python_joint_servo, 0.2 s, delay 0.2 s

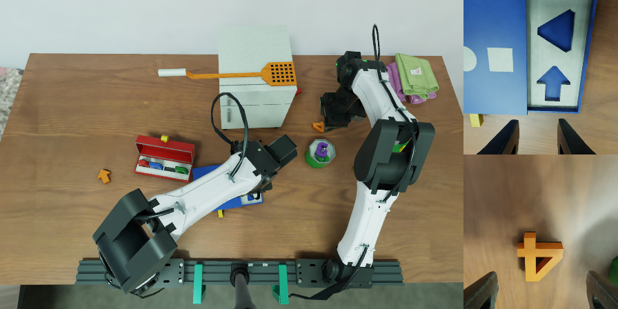R joints -4 137 115 -69 -1 84, 456 -287 52, -2 1 -100, -100 -2 2, 59. L joints -53 107 81 -62 -5 -62, 228 -16 105, 8 2 -100, 17 -98 -1, 27. Camera 67 33 794, 34 -1 -94, 0 -100 1
right.servo_j([-0.068, 2.384, 2.001, -1.209, -0.009, 1.465])
right.gripper.move(0.059)
left.servo_j([-0.924, 1.865, 1.407, -1.076, -0.082, -1.083])
left.gripper.move(0.027)

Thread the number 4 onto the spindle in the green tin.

right.servo_j([-0.068, 2.420, 1.927, -1.100, -0.010, 1.481])
right.gripper.move(0.060)
left.gripper.move(0.028)
